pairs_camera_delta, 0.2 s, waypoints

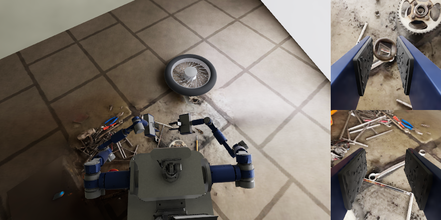R 44 137 1464, -87 20 45, -2 -93 37, 39. L -62 150 1403, 41 29 86, 12 92 -36, 23. Camera 1600, 0 -49 -87

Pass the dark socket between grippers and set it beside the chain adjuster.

R: position x=-38 y=-6 z=-23 rotation rx=+1.6 ry=-4.9 rz=-3.5 grip=+1 | L: position x=+32 y=-29 z=-14 rotation rx=+1.2 ry=-0.6 rz=+0.0 grip=-23
